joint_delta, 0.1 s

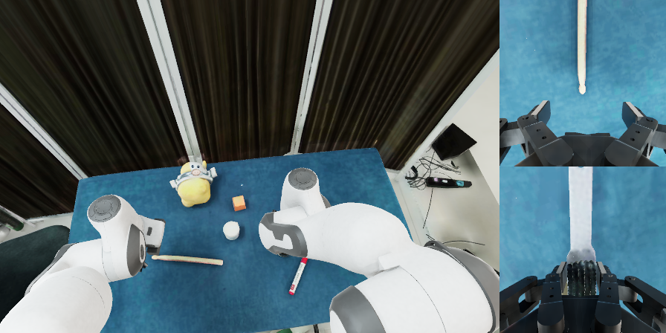R joints 46 4 -32 -152 4 153 -18, 404 -154 82, -3 -2 -100, -29 -96 3, 34. L joints 11 -16 -5 -164 -2 148 62, 348 293 133, 0 0 -100, -99 15 0, 85. Camera 66 -2 1110, 49 -3 -87, -7 -100 -1

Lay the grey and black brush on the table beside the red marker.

R472440469444425521445466 L500500500500500500500501
